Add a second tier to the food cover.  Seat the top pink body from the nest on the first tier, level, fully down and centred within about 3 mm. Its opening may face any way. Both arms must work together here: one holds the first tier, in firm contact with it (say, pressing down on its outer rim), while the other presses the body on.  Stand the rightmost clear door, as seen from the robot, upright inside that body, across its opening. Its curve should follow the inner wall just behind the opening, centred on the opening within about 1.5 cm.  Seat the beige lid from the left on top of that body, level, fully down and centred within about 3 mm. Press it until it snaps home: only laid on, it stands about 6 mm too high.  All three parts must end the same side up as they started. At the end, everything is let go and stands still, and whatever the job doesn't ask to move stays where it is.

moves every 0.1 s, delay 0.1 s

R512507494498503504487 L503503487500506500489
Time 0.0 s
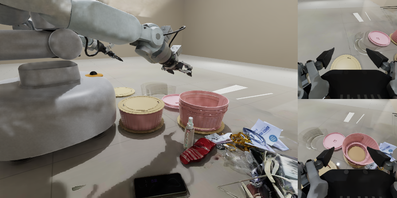C521 R542540438555555563576498435092e432477337 L448541575579556527532500405093e317483502

R524514487497506509487 L505507475500512500489
R529514485497507509490 L504510472500513501492
R529514484496508508485 L503511472500512501487
R530516484496508509487 L504509470500513501489
R528515486497507509491e534497503 L504510472500513501492
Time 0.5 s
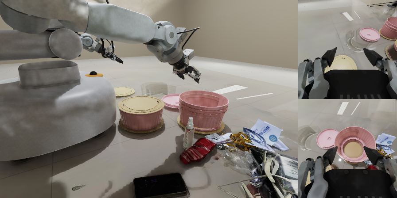C521 R552547432552566554568505427074e440481341 L451543563583556511512501401078e316480506

R528516484496507509485e537493501 L505509473500513501487
R529518482495507510487 L505509472500513501489
R528516484496507509490 L505508473500512500492
R529516484496507509485e541485502 L505509473500513500488
R528518483496508510487e552471495 L505510471500514501489
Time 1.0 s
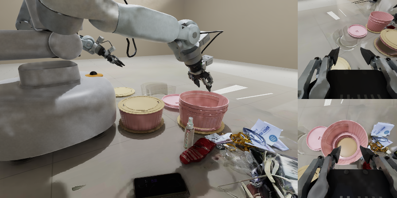C521 R566554425545578544557513419055e457480345 L454548548582556491489501401062e316478513

R529517479494507508491 L505508474500512501492
R528517481494507509485 L505508473500512500487
R528518482495507510487e550470510 L505509471500514500489
R530516478495507508491 L504509473500513501492
R518510484496504504500 L505509472500513501488
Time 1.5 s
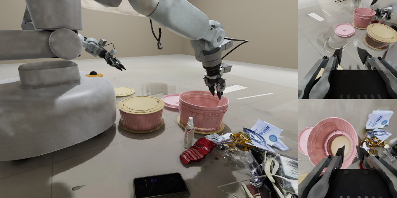C521 R580562418536587533543516411034e480467346 L457552533577557471465501406044e320479520

R505505493e515485501 L506509468500515500489
R500502498e511484497 L505507475500512500492
R501501495 L505508475500512500487
R500501498 L505510469501515500489
L505508474500512501492
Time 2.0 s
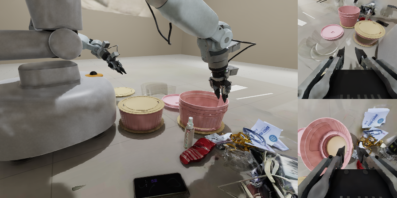C521 R582564416535589531541515410033e487461348 L459556518568557454443501418028e327482525

Re509487499 L505507474500512501488
Re510484498 L506509470500514500489
R501500496 L506507473500512500492
R500501498 L506509474500511501491
L508511470500512500493
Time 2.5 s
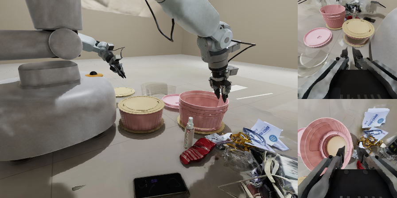C521 R582564416535589531541515410033e490457347 L462560503555558440426500433013e337486528

Re507490500 L510511467499512500495
Re508488500 L511513469500509501492
R501500496 L513514471500506500494
R500501498 L512514470500505500500
L508511481500503500500
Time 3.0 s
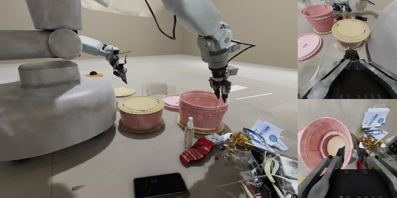C521 R582564416534589531541515410033e492454347 L467566487544558431416500446000e349492527

Re505492501 L508508485
Re506490501 L508509487
R501500497 L508508485
R501500498 L507507490
L505506493
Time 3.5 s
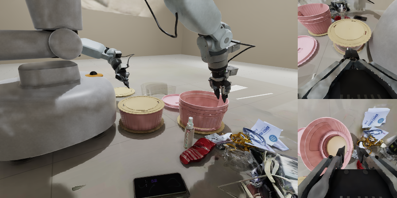C521 R582564416534589531541515410033e493452347 L472570479543558431415501448000e354496523

R501500498 L504505494
Re505493501 L504505494
Re506491501 L504504494
L504504494
L503504495
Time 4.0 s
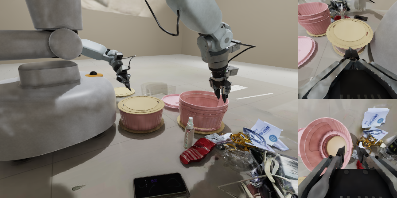C521 R583564416535589530541515410033e494450348 L474572476543558431415501448000e356497521

L502503497
hold
hold
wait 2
R502510501
R504521501
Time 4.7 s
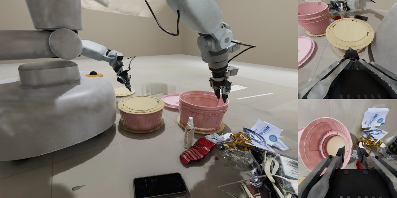C521 R583565416535589530541515410033e495450348 L474573475543558431415500448000e357498521

R501526501
R500523500
R500514499
R499508499
R500503499500500500467
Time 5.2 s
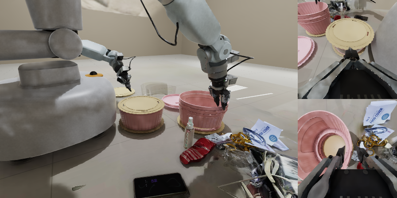C521 R584574416535589531541515410033e496455352 L474573475543558431415500448000e357498521

R499502501500500500467e503497502
R498502500500500500478e503496502
hold
hold
hold
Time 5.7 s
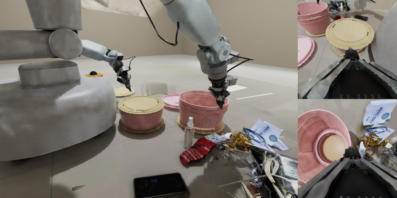C521 R584574416535589531541515410002e496454353 L474573475543558431415500448000e357498521

hold
R500489501
R500477501
R501467502
R501464504
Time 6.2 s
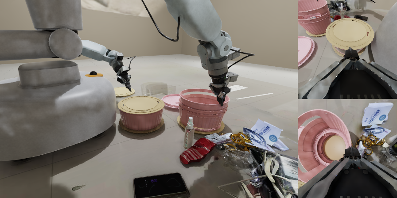C521 R583569415535589530540515410002e496451350 L474573475543558431415500448000e357498521

R500459504
R500453505
R492452505
R482455506
R470473506500497500498
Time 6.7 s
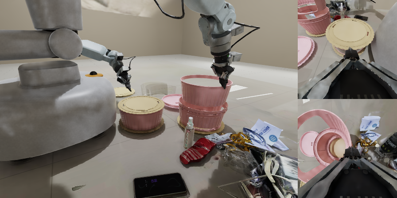C521 R582548415535589530540515409002e493440342 L474573475543558431415500448000e357498521

R463489507500497501498
R459497506
R461498505500498500498
R461499504
R459500505500497501498
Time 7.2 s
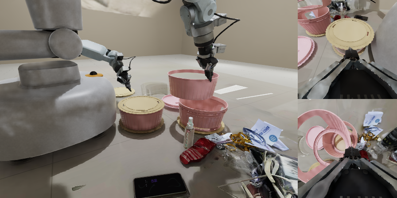C521 R565542416535589530542514410002e488430335 L474573475543558431415500448000e357498521

R473500504
R475500503
R470499502
R460501503501498501498
R473501504
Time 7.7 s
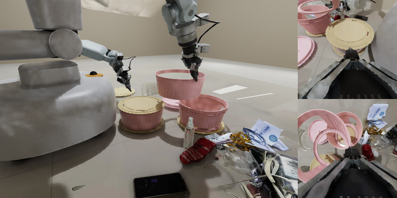C521 R550542417534589531543515411002e485424331 L474573475543558431415500448000e357498521

R474500503
R469499503500499499498
R459500504
R473500503
R475499503500498501498
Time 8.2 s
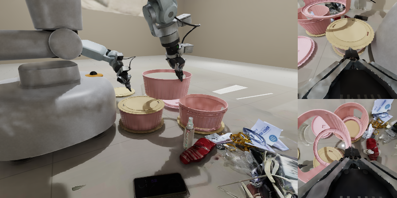C521 R535542418533589532545515412002e483418329 L474573475543558431415500448000e357498521

R470499502
R460500504500498500498
R473500504
R474501503
R470500502500498500498
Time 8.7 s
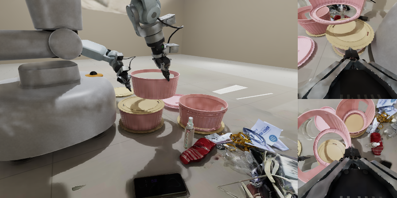C521 R521542419533589532546515413002e482415329 L474573475543558431415500448000e357498521

R461501503
R476500502
R482507502
R485511502
R481513502
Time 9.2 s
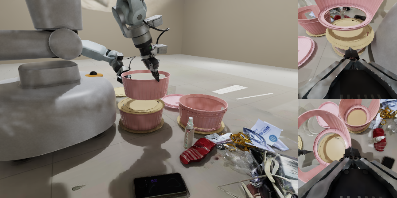C521 R510544419533589533548514413002e482415329 L474573475543558431415500448000e357498521

R487509502
R493509502
R498510502
R501509500
R501508499
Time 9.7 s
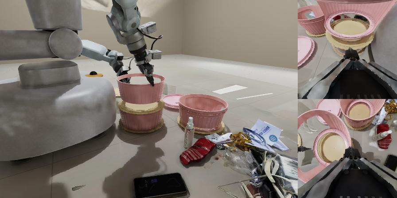C521 R505549420532589533548515413002e483420330 L474573475543558431415500448000e357498521

R500508501
R500508501
R500508501
R500505500
R500502501
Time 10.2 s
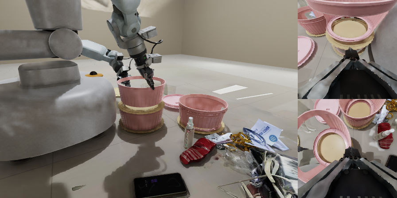C521 R505552420532589533548515413002e484423330 L474573475543558431415500448000e357498521

hold
hold
R500502501 L502507493
R500504500 L505514488
R500503500 L502510489
R498504500500499500498 L501510495
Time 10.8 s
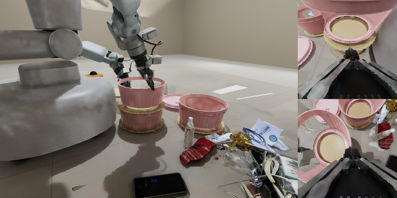C521 R506553420532589533548515413002e484423330 L475576472543558431415500448000e359499519

R497505500 L502512497
R496505500 L500510496
R495506499 L499508500
R495507499500500500498 L499508503
R494506499 L498509503
